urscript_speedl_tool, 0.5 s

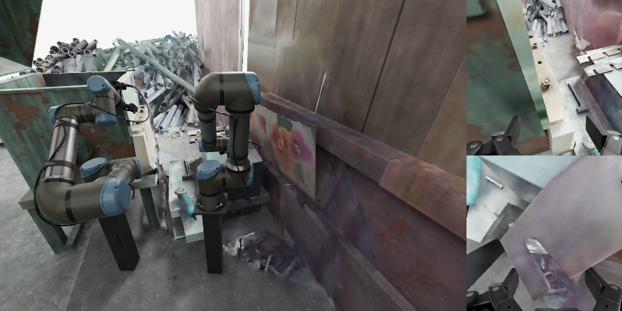R 9 745 1107, 6 100 4, 74 -8 67, 88. L -584 336 1110, -12 59 80, 99 10 7, 87. Camera 742, 0 48 88, 100 0 0

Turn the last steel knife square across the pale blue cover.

speedl(in_tool([0.010, -0.011, -0.001, 0.00, -0.01, 0.03]), a=5) # right
rq_move(0) # right
speedl(in_tool([0.000, 0.000, 0.000, 0.00, 0.00, 0.00]), a=5) # left
rq_move(1) # left
